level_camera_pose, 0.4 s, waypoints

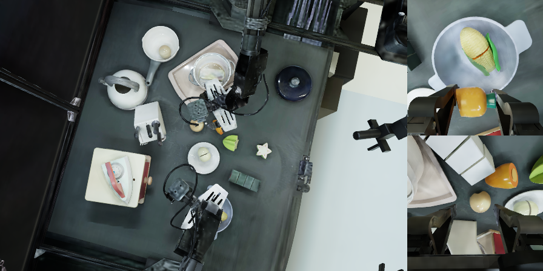R 5 1023 169, -46 87 -16, 36 2 -93, 58. L -1 1006 -101, -8 100 6, -63 0 -78, 47. Camera 1082, 0 99 10, 100 0 0
R501756292454587484536502407058 L500751225492600506437500422047

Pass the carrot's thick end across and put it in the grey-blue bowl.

R494766287454587483536501407054 L500761224493600506437500422009
